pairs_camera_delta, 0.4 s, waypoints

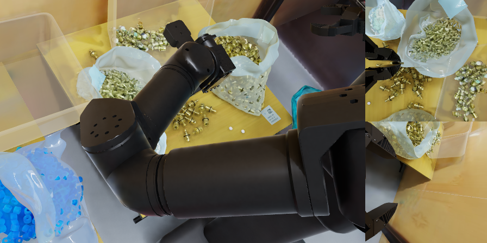R 412 -331 1119, -80 -23 55, 54 -67 51, 94. L -22 -65 934, -36 30 88, 78 -42 46, 5. Camera 884, 25 -46 -85

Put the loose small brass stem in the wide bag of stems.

L: position x=-59 y=-13 z=+20 rotation rx=+5.5 ry=-7.3 rz=-9.0 grip=-5
